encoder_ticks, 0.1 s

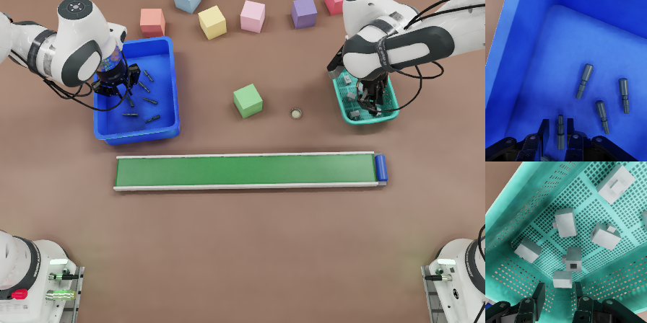R joints 11 28 15 -117 -18 118 -19, 436 -354 43, -32 -32 -89, 83 -55 -10, 36. L joints -10 21 -10 -134 9 155 -56, 486 355 35, 0 1 -100, 49 -87 0, 22. Camera -86 0 1038, 34 2 -94, 0 -100 -2
2173,2371,2216,715,1843,3394,1832,36,1937,2282,1937,526,2156,3811,1406,22

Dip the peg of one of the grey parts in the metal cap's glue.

2172,2372,2215,715,1849,3402,1837,35,1937,2282,1937,526,2156,3811,1406,22
